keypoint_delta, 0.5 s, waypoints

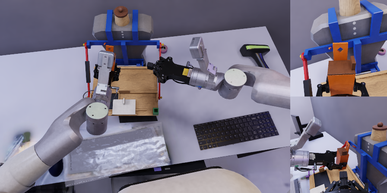R 17 561 346, -94 12 33, 34 7 94, 0. L -137 644 396, 0 38 93, 98 17 -6, 46. Camera 848, 0 92 39, 100 0 0

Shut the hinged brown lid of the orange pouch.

R500500500500500500500500500 L491504515454497500543518492
